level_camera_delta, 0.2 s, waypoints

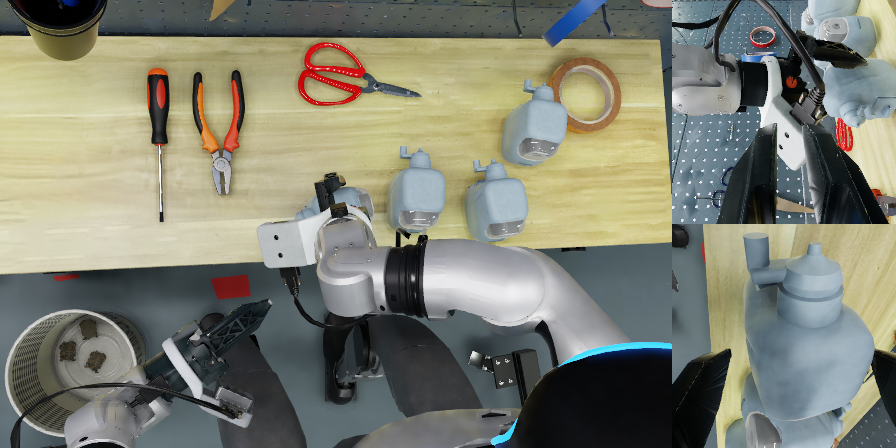R 152 806 91, 13 94 31, -26 -27 93, 80. L 55 733 -17, 81 0 59, 0 100 0, 14. Camera 876, 18 98 10, 98 -18 0

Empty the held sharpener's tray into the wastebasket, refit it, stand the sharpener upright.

R502501500499500500501 L500500500500500500501
